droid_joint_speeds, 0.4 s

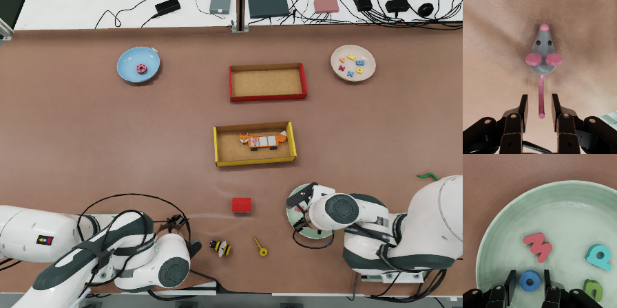R joints 108 2 -26 -171 5 172 46, 46 -227 18, 0 -1 -100, 51 -86 1, 38. L joints -8 -30 -103 -164 -25 142 52, 33 284 30, 34 33 -88, -70 71 0, 29. Camera -12 26 938, 33 2 -94, -1 -100 -2

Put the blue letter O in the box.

[0.00, 0.00, 0.00, 0.00, 0.01, 0.00, -0.01, 0.61, 0.01, 0.00, -0.02, 0.00, 0.00, 0.01, 0.00, 0.70]
